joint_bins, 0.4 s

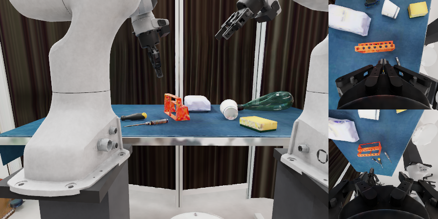R joints 22 -35 -16 -157 39 124 22, 350 -86 308, 2 66 -75, -98 -12 -13, 85. L joints -3 -12 -7 -153 -29 144 42, 421 139 186, 7 -28 -96, -96 -27 1, 1. Camera -413 44 190, 98 9 -18, 9 -100 0

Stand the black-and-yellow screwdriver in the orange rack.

128 128 128 128 128 128 128 255 136 132 126 119 152 136 114 133
